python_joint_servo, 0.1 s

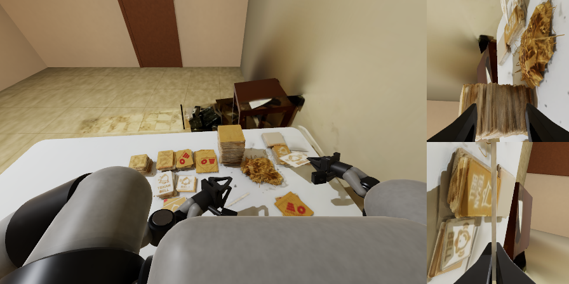R joints 25 26 42 -107 -50 -63 -33, 453 -347 93, 78 44 -45, 40 21 89, 2. L joints 13 76 -52 -144 -63 9 13, 315 9 136, 63 -75 -20, -31 0 -95, 39. Torso joints 609. Base. Camera 66 59 603, 69 0 -72, 0 -100 0
right.servo_j([0.440, 0.460, 0.740, -1.865, -0.874, -1.097, -0.581])
right.gripper.move(0.002)
left.servo_j([0.225, 1.318, -0.902, -2.520, -1.101, 0.157, 0.221])
left.gripper.move(0.039)
torso.move(0.609)
base.move(0.000, 0.000, 0.000)

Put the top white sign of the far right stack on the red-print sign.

right.servo_j([0.499, 0.482, 0.778, -1.907, -0.825, -1.125, -0.581])
right.gripper.move(0.000)
left.gripper.move(0.040)
